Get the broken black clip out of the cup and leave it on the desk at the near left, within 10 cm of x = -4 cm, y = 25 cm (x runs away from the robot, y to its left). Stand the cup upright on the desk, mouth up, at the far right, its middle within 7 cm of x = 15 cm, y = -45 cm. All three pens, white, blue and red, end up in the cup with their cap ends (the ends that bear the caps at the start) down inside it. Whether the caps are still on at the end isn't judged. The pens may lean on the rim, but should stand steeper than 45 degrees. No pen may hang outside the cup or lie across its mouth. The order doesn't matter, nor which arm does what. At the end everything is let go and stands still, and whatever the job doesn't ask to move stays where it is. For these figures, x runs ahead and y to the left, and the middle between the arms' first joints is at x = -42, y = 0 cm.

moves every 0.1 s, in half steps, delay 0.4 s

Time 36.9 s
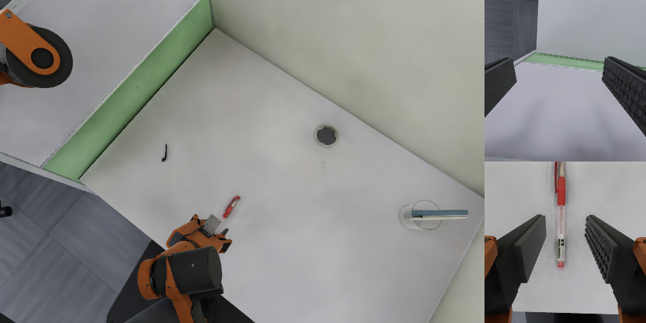C575 R485688261518595526582500443036e503637176 L387603327497600500547501588072e430580306

R502518499
R500508500500500500463
R500502500500500500463
R500500500500500500476
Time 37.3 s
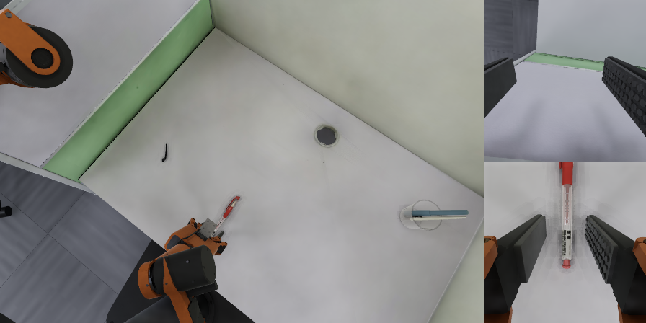C575 R482697260517595526582501443036e505638174 L387603327497600500547501588072e430580306

R500500500500500500492
R502500499500500500492
R500500500500500500492
hold
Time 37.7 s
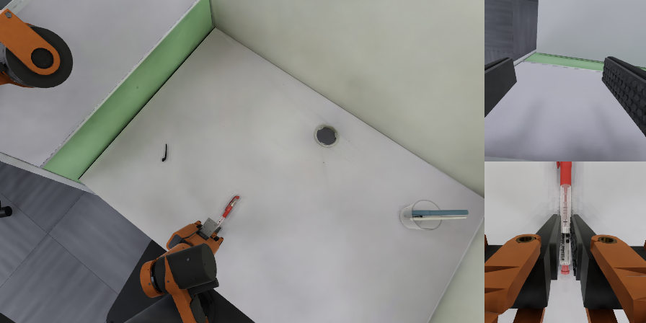C575 R482698260518595526582500443008e506638175 L387603327497600500547501588072e430580306

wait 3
R514472501
R527444504
R554428508496488493492
R579418508490476485492
R595422513481462476492e579486589
R602430513475448470492e595476601
R610436516472446469492
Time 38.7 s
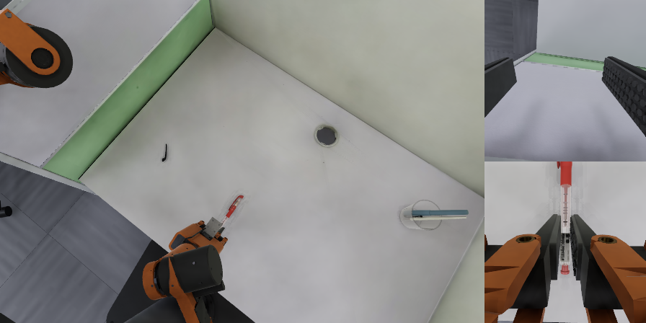C575 R486691260518595525583499445008e509638178 L387603327497600500547501588072e430580306

R613442517469448471492
R616448517468448474492
R617452515466448475492
R618456514463450477492
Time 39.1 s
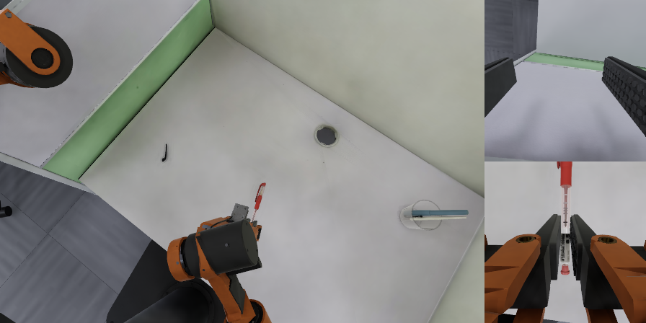C575 R505677262527594519593479471008e522635193 L387603327497600500547501588072e430580306

R621458515461450478492
R621462515457450480492
R622466516457452482492
R624470515455454483492
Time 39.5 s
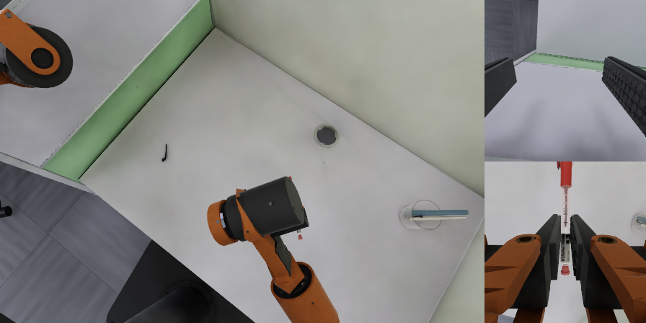C575 R532665265542590508587457526008e544625209 L387603327497600500547501588072e430580306

R623474514453456484492e558460510
R623480514452456487492e545470503
R623486514451458490492
R599494511460468492492
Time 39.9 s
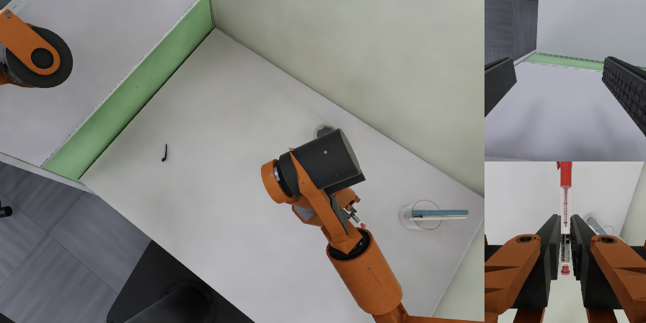C575 R558658267554584497561463570008e562614217 L387603327497600500547501588072e430580306

R579498508468476492492e515490499
R541500505484488495492e500506496
R507502501
hold
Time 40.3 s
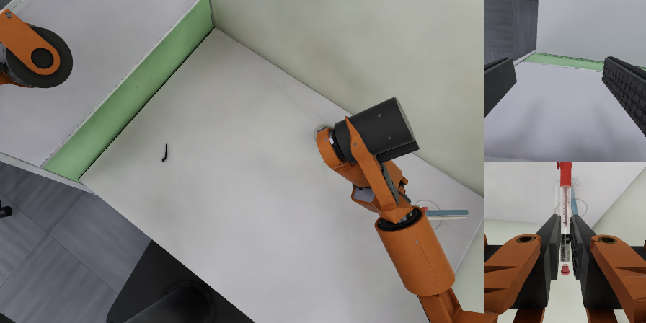C575 R584654270565575487530491595008e573606219 L387603327497600500547501588072e430580306

hold
hold
R519490492498500492492
R535480486496500484492
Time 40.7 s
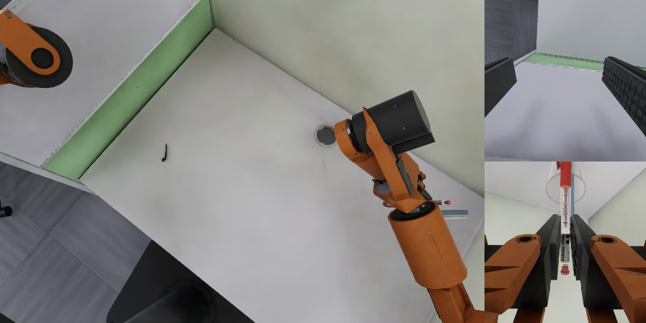C575 R592654271568571484522500598008e575604219 L387603327497600500547501588072e430580306

R551476477493500474492
R565476472492500468492e498526479
R566492471493500470492e494540467
R563510469495502473492
R544536481497500486492
R522558490
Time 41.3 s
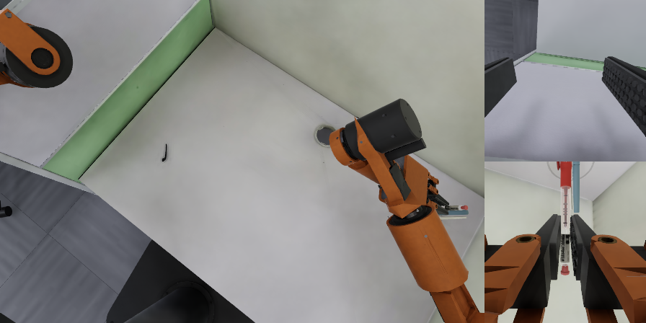C575 R601650268578560482522500597008e577605218 L387603327497600500547501588072e430580306

R506566494e460550472
R496570497e444554476
R491566496
R493552499
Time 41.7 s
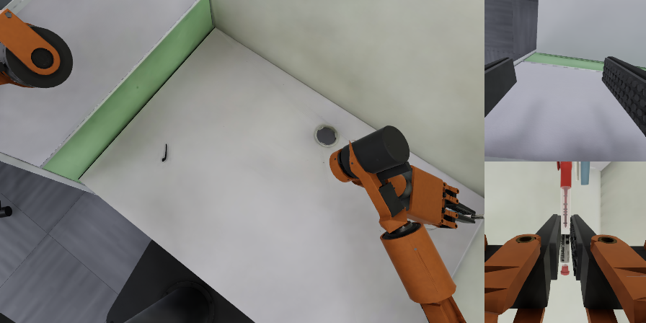C575 R612654264586547481522500598008e576611212 L387603327497600500547501588072e430580306

R496536500
R496524500e465522489
R498512501500500500530e470520491
R497506499500500500530
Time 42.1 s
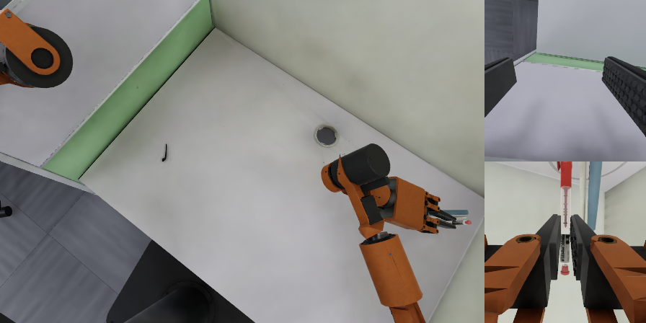C575 R612668262586547480522500597008e568620207 L387603327497600500547501588072e430580306

R500500500500500500524
R500500500500500500507
hold
hold
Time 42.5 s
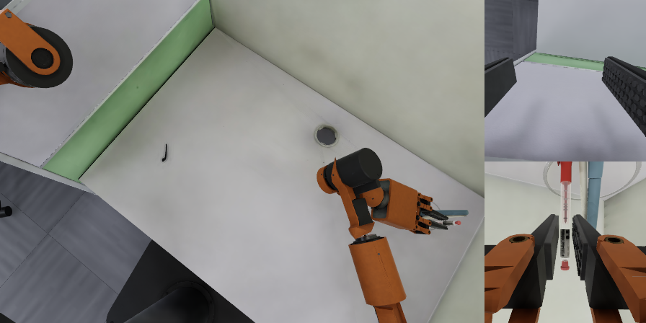C575 R611673262586547480522500597021e563623206 L387603327497600500547501588072e430580306

hold
hold
hold
hold
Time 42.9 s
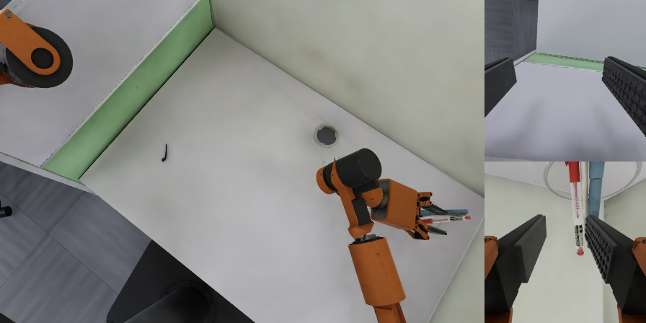C575 R611673262586547480522500597036e563623206 L387603327497600500547501588072e430580306

hold
R468496508500500500536
R435492514500500500536
R404478524500500500525
R384466528500500500508
R398468525e420494529
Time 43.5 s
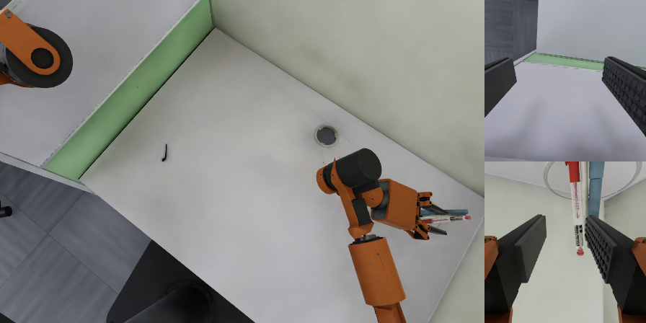C575 R610673262586547480522501597041e562623207 L387603327497600500547501588072e430580306

R419476523e430496522
R456488512
R488498504
hold
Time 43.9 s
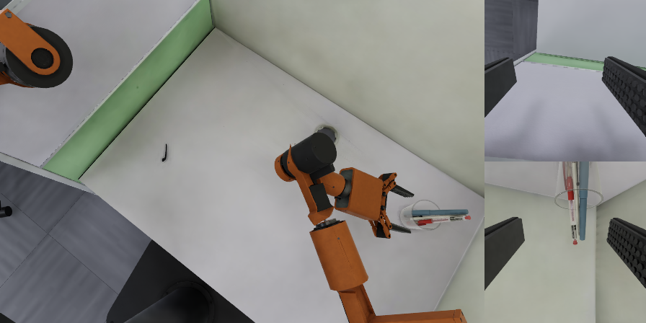C575 R590667268586547480522500597071e550621214 L387603327497600500547501588072e430580306

hold
hold
hold
hold
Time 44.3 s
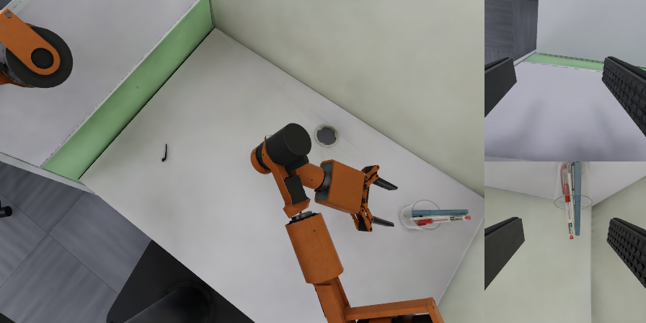C575 R582665270586547481522500598071e542620216 L387603327497600500547501588072e430580306

hold
hold
hold
hold
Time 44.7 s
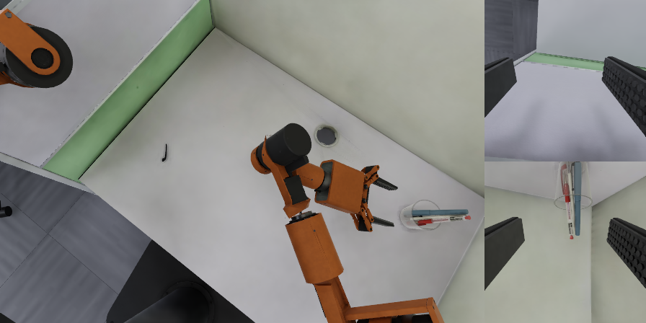C575 R582665270586547481522500598071e542620216 L387603327497600500547501588072e430580306

hold
hold
hold
hold
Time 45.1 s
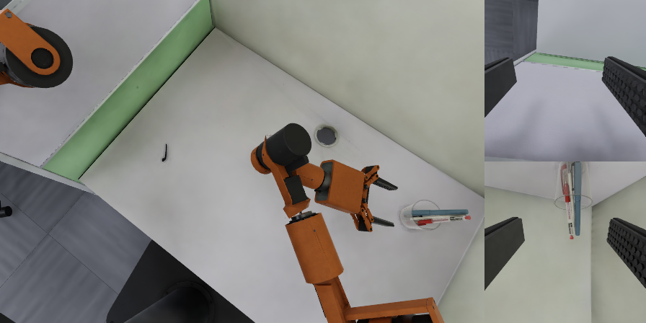C575 R582665270586547480522500598071e542620216 L387603327497600500547501588072e430580306

done
